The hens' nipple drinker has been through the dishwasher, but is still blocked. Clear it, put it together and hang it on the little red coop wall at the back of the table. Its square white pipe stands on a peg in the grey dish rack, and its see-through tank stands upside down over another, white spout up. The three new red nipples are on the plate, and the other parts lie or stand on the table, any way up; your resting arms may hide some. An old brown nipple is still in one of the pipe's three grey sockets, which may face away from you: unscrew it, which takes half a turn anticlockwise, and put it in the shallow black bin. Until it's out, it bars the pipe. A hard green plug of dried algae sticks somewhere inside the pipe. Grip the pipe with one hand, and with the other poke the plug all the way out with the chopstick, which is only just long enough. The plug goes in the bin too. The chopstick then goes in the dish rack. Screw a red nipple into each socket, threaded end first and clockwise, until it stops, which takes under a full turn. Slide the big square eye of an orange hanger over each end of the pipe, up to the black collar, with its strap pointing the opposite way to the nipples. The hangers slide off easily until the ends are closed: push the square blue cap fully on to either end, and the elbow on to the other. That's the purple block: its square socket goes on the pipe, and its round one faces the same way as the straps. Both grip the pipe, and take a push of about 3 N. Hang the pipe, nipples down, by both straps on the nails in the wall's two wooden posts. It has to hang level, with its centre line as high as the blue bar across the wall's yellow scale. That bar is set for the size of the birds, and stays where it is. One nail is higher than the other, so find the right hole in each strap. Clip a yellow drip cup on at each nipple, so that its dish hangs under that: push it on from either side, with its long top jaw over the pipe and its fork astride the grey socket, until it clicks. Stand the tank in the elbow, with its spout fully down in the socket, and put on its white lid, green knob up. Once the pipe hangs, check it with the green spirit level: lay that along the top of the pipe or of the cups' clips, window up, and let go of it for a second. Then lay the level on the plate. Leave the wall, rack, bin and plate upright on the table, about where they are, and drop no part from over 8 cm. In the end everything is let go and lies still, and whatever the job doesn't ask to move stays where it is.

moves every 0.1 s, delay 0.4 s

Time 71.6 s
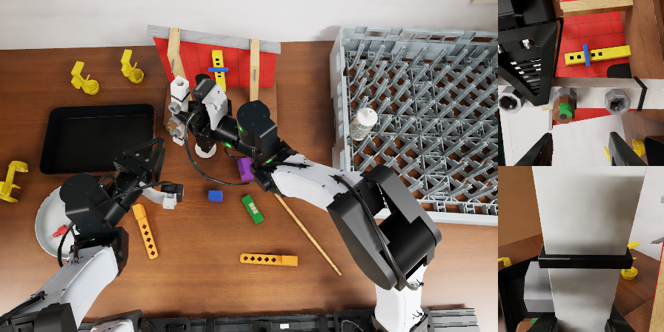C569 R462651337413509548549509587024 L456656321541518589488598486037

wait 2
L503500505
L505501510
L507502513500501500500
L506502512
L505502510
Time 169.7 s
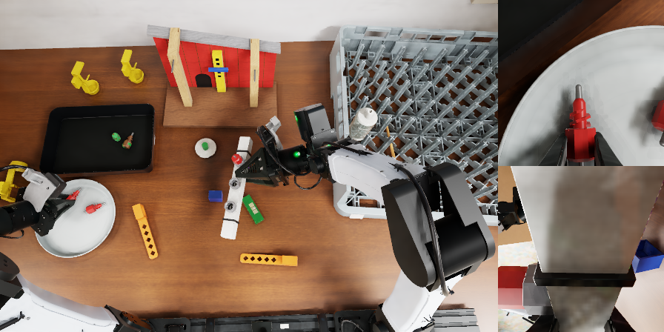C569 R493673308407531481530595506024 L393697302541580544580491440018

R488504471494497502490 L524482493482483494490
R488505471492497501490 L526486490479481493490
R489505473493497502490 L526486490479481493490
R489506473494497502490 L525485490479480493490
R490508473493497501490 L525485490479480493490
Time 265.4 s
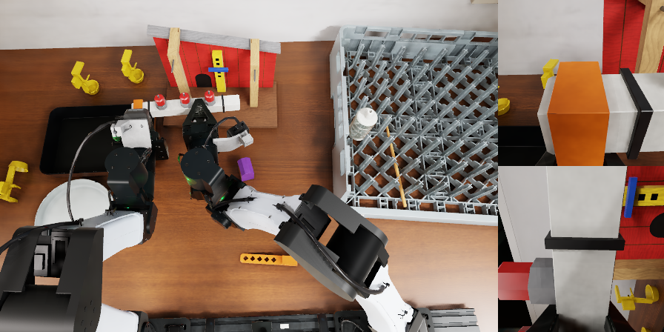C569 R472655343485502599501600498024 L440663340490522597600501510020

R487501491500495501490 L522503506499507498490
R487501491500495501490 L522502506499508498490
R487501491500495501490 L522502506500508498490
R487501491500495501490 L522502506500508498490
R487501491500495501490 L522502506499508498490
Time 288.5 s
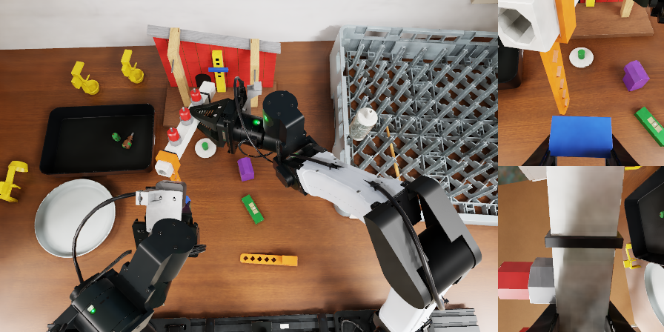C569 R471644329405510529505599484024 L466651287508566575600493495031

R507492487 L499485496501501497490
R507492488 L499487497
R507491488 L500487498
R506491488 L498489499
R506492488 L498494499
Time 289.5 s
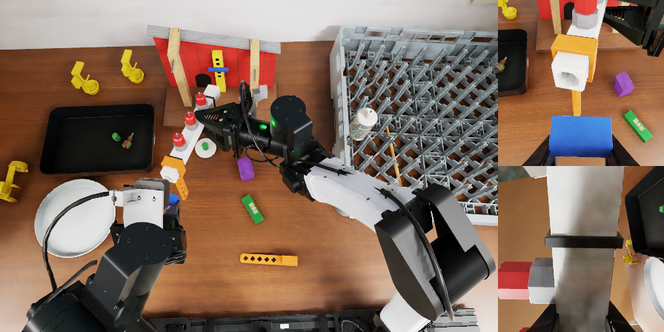C569 R474644326405511528506598483024 L465638285512564576599489493031

R500503499 L501496500
R500502500 L501496500
L501496500
L501496500
L500497500
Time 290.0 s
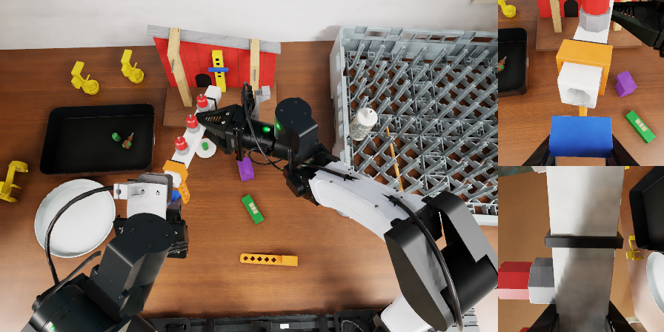C569 R475642324404509527505599485024 L465639286511566575599491493031

L500498500
hold
hold
L501499501501499499490
L502500502502498498490
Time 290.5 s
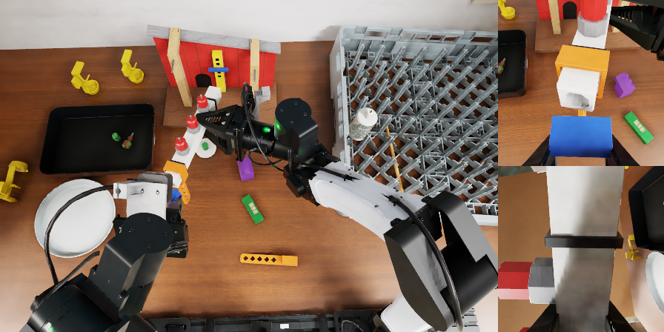C569 R475642324404509527505599485024 L465638286512565575599490493031

L501501504502497498490
L499504505501496499490
L498507505500496500490
L499509504499497501490
L499511504498498502490
L498512503497498502490
L498512503497498502490
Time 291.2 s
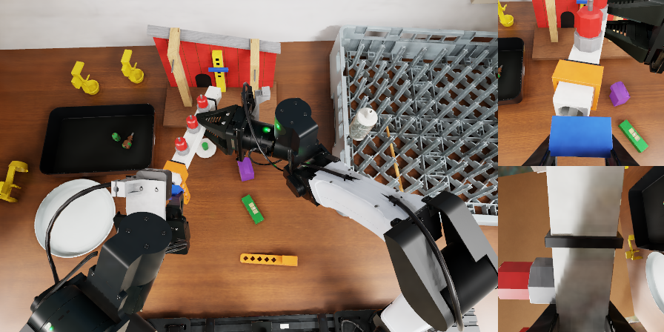C569 R475642324404509527505599485024 L466636288513561578599487493031

L498512501497498502490
R499500498 L499511501497498502490
R499500498 L499511501497498502490
R499500498 L499511501498498502490
R499500498 L498510500
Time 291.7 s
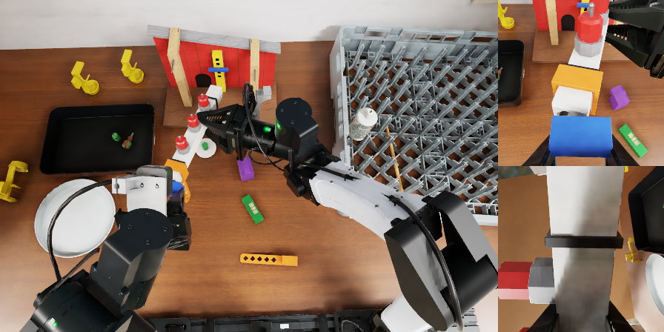C569 R475642324405510529505599485024 L466636289513561578599487494031

L498508499
L498506499
L499503499
hold
hold
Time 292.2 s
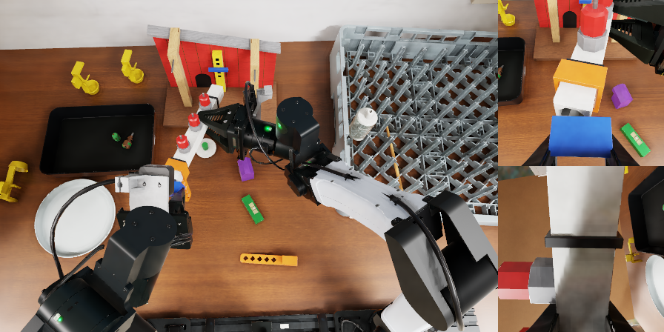C569 R475642324405509528505599485024 L466638290511563577599488496031

hold
L499497501
L497495502
L496493503
L495491504
L495489504
L494487505
L495486504
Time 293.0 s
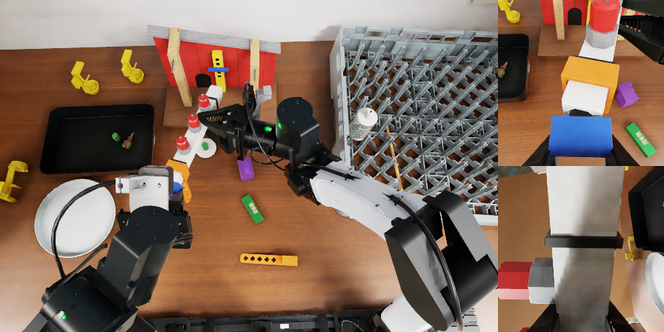C569 R475642324404509528505599485024 L465639290509563577599489497031

R499500498 L496485504
R499500498 L497486503
R499500498 L497486503
R499500498 L497486503
R499500498 L497486503
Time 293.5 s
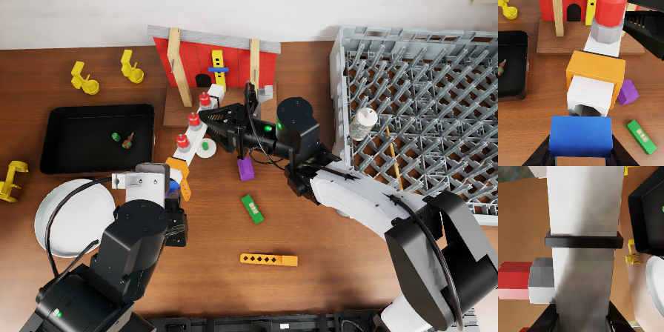C569 R475642325405510530505599485024 L464640290511565575599488496031

R499500498 L496488503
R499500498 L496493502
R499500498 L496495502
R499500498 L497496502
L497496501
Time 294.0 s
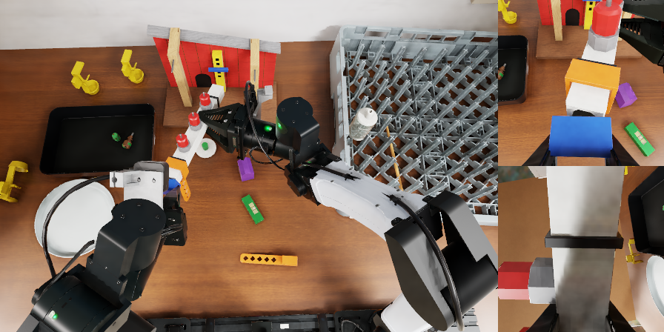C569 R475642325405510530505599484024 L464637291512564576599488495031

L497496501
L498496501
L498496502
L498496501
L498496501
L499497502499501500490
L500498502497503500490
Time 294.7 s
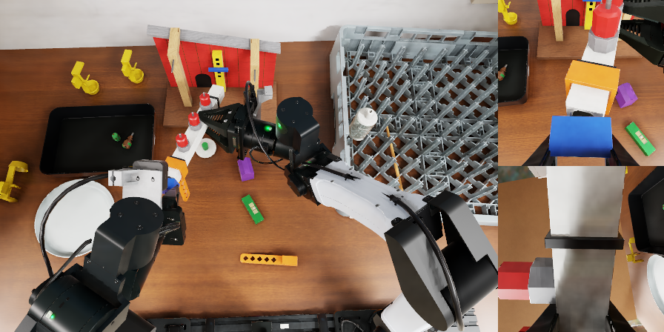C569 R475642325405509529505598483024 L464637291511564576599489495031

L502499502494508500490
L505499502492513500490
L508500501490516500490
L511501501490519499490
L514502504493518499490
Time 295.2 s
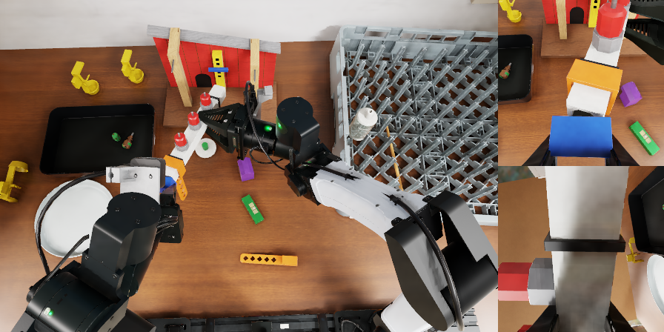C569 R475642325405509529505599483024 L462637291511567574599490495031

L516503506495518498490
R498500497 L517504508498515497490
R496500495 L517504508500513496490
R496500495498497501490 L517504508501511495490
R496501496 L516504506501509495490
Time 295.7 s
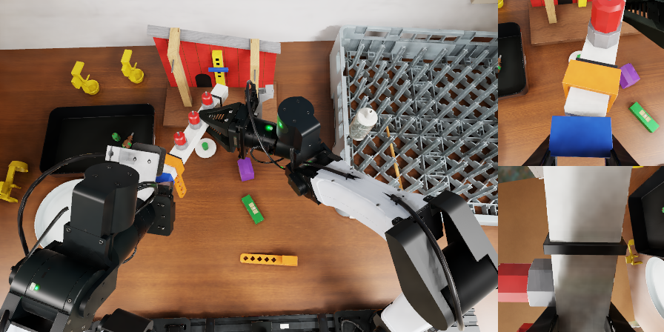C569 R476642326405510530505599485024 L462638294518576563598491483031

R495501495499497501490 L517505507501509495490
R494502493498497500490 L516506507501508495490
R492503491498496500490 L516508508501508494490
R491503489498495500490 L516508505500508494490
R490504487497494500490 L515509502499507495490
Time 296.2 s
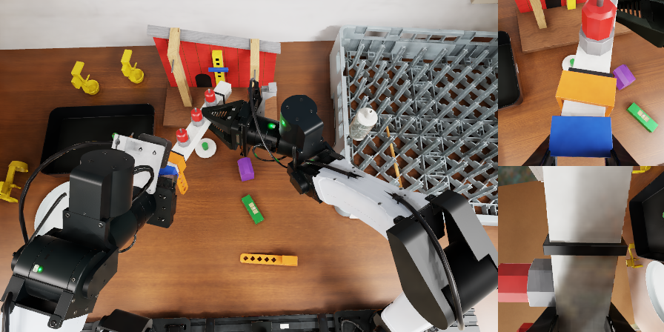C569 R477641327406509532505599486024 L463638297521575562597491477031

R489504485497494500490 L515508501499507495490
R488504485497494500490 L515508501499507495490
R489504486497494500490 L515508501499507495490
R489504486497494500490 L515508501499507495490
R488504485497494500490 L515508501499507495490
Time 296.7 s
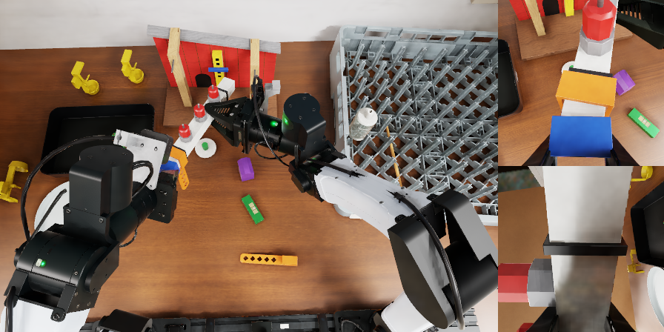C569 R478641329406508534504599487024 L463637299522574564597492475031

R488504485497494500490 L515509501499507495490
R489504485497494500490 L515508501498509494490
R489504485497494500490 L515508501497512494490
R488504485497493500490 L516508501497515494490
R488504484497493500490 L517507500496518494490
R488503484497493501490 L517505500497519494490
R488503484497493501490 L517503499497518493490
R488503484496492501490 L517504498497515494490
R488503484496492501490 L517504497497512494490
R488503485496493501490 L516503496498509494490
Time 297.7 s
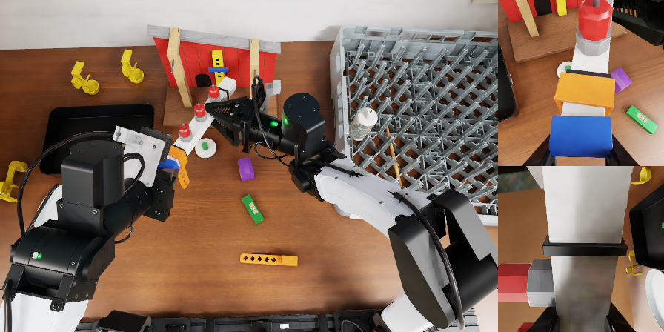C569 R479641329407509535505599487024 L463638300529575560594490467031

R488503485496493501490 L515503497498508494490
R489503485496493501490 L515504497498507494490
R488503485496493501490 L515503497498507494490
R488503485496493501490 L515504497498507494490
R488503485496493501490 L515504497498507494490
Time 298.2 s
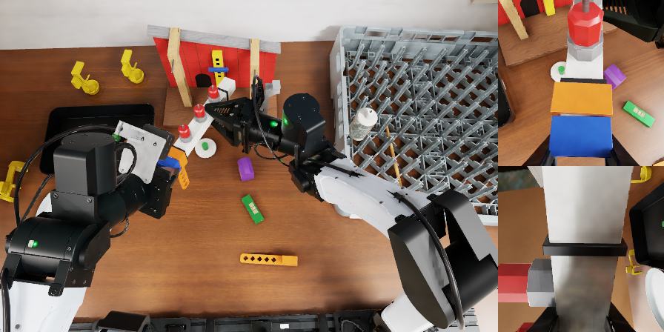C569 R478641329406509534505599488024 L464639301532575558592490462031

R494501493498497500490 L507501498499503497490
R500500501500500500490 L500499499501499500490
L501499499501500499525
L501499498501500499525
L503500497500501498516
R501500505498503501490 L508503495498504497500
R501500505498503501490 L508503495498504497500
R501500505498503501490 L508503495498504497500
R501500504498503501490 L505496488498504496500
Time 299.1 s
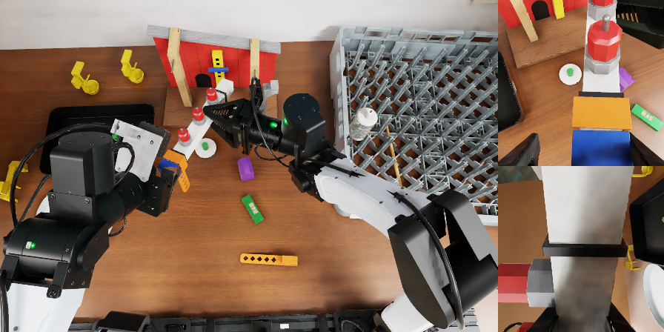C569 R478641327405509531506599490024 L462637302529574560593493464054

R501500504498503501490 L501488481498504497500
R502501504499503500490 L499480474499505498500
R504501505501503500490 L499475471500506499500
R507501504506502498490 L509488472498512501500
R510502503510501497490 L518500475496516503500
R515503502516499495490 L528519479493521506500
R518505499520498494490 L535529481492523509500
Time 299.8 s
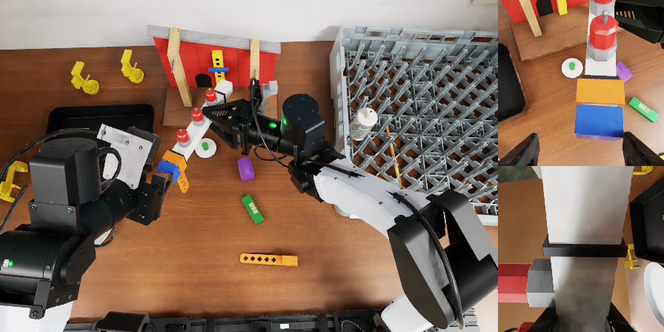C569 R478641327405509531506599489024 L459631295528575560594493466054

R518504501517499495490 L527528486493518507500
R519503501518499495490 L525538486490517509500
R520501499521498495490 L526544485489518512500
R518501499517499495490 L523540486490516510500
R518501499518499495490 L523541485490516511500
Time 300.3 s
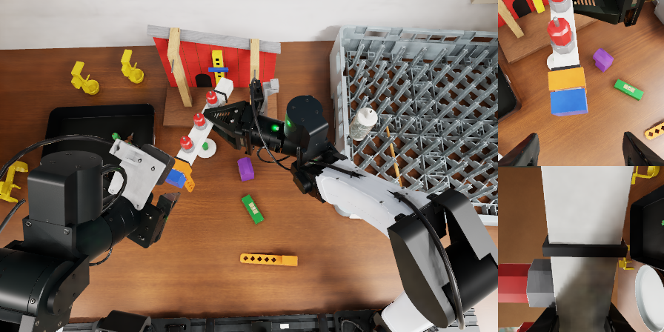C569 R480642326404507528509599505024 L467631288533578553586499448054

R519498498521498495490 L526543484490518512500
R518497499518499496490 L522537485491515509500
R519497499520499495490 L522540485490516511500
R520496497522498495490 L525541483491518512500
R518495498519499496490 L521538484491516510500
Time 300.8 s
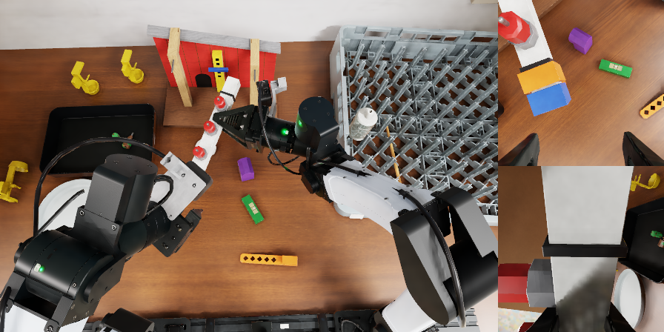C569 R484643325403506525513596526024 L476641285531586541574505433054

R519495498520498496490 L520541481490516511500
R520495497522498495490 L523541480491518512500
R518496497519498496490 L520538481491516511500
R518496497521498496490 L519540480490516512500
R519498496522498495490 L522541480491518513500
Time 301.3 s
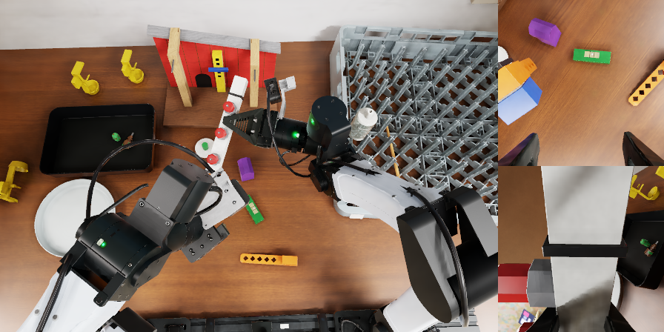C569 R488644325403506522516588545024 L484650283526591531561509421054

R518498497518499496490 L519536481491516511500
R518497497520498495490 L518537480491517511500
R519498496521498495490 L521536479491518512500
R517498497518499496490 L518532481492516510500
R518498497520498496490 L520532482492517510500
